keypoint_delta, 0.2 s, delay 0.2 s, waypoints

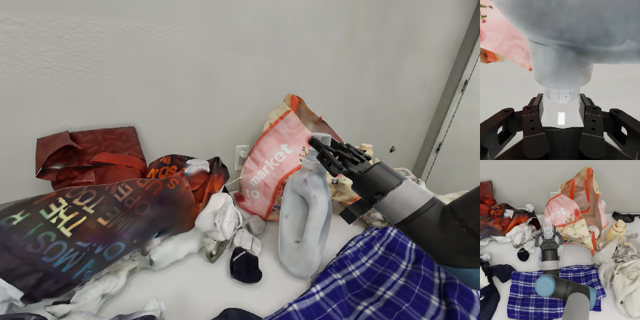R 193 85 400, -52 -40 75, -82 0 -57, 43. Camera 404, 2 32 95, 100 -5 0

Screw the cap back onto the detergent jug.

R500513500467500477532500522
